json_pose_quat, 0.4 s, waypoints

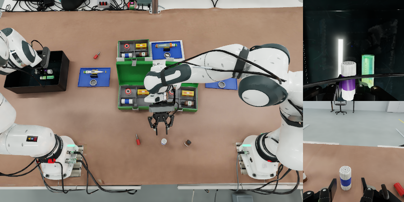R 74 -19 72, -88 -5 -48, -8 100 4, 50. L 477 707 29, 0 2 -100, -100 -5 0, 27. Camera -99 25 1034, 35 1 -94, 0 -100 -1
{"right": {"position": [0.074, -0.019, 0.072], "rotation": [0.510, 0.043, -0.859, 0.004], "gripper": 0.050}, "left": {"position": [0.477, 0.707, 0.029], "rotation": [0.007, -0.726, 0.687, 0.010], "gripper": 0.027}}

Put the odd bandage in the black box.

{"right": {"position": [0.076, -0.029, 0.073], "rotation": [0.501, 0.044, -0.864, 0.026]}, "left": {"position": [0.485, 0.707, 0.031], "rotation": [0.003, -0.723, 0.691, -0.001], "gripper": 0.000}}
